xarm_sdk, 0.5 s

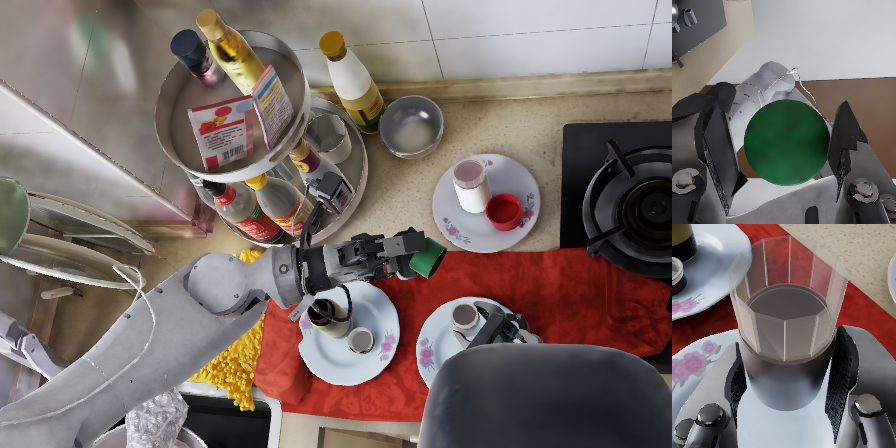R 325 111 80, 55 80 -23, 83 -56 0, 44. L 369 147 317, 27 -96 -7, -7 -9 99, 44. Camera 117 -10 1131, 31 30 -90, 10 -96 -28
right.set_servo_cartesian([325.5, 111.2, 80.2, 179.7, -76.7, 55.9])
right.set_gripper_position(310)
left.set_servo_cartesian([369.3, 147.2, 317.0, 94.0, -5.0, 15.1])
left.set_gripper_position(310)

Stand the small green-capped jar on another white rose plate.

right.set_servo_cartesian([325.1, 112.0, 79.5, 179.5, -76.8, 56.3])
right.set_gripper_position(0)
left.set_servo_cartesian([368.4, 154.3, 323.6, 90.4, 1.7, 18.4])
left.set_gripper_position(0)
